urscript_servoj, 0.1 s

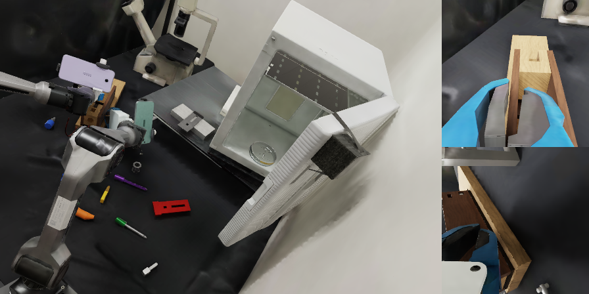R joints 17 120 -76 87 30 117, 514 41 55, 50 64 -58, -36 -46 -81, 0. L joints -38 123 -97 64 67 41, 535 139 91, 74 46 -49, 53 -85 0, 14. Camera -174 -509 867, 74 13 -66, 47 -80 37
servoj([0.3025, 2.0909, -1.3309, 1.5114, 0.5286, 2.0492]) # right
rq_move(255) # right
servoj([-0.6667, 2.1466, -1.6987, 1.1104, 1.1749, 0.7188]) # left
rq_move(231) # left

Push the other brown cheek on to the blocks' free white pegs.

servoj([-0.6628, 2.1443, -1.6999, 1.1028, 1.1820, 0.7447]) # left
rq_move(221) # left
